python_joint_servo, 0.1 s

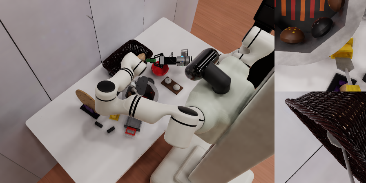R joints 9 109 68 40 -15 56 -12, 432 -158 136, 79 61 -9, -48 52 -71, 18. L joints -75 -74 -28 -96 114 -80 70, 398 199 188, 34 19 -92, -49 87 0, 19. Camera -96 540 1202, 36 -39 -85, -74 -68 0
right.servo_j([0.159, 1.901, 1.184, 0.701, -0.268, 0.973, -0.204])
right.gripper.move(0.018)
left.servo_j([-1.310, -1.286, -0.496, -1.681, 1.989, -1.393, 1.218])
left.gripper.move(0.019)

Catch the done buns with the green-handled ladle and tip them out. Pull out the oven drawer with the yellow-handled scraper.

right.gripper.move(0.000)
left.servo_j([-1.291, -1.303, -0.485, -1.667, 2.010, -1.370, 1.222])
left.gripper.move(0.000)
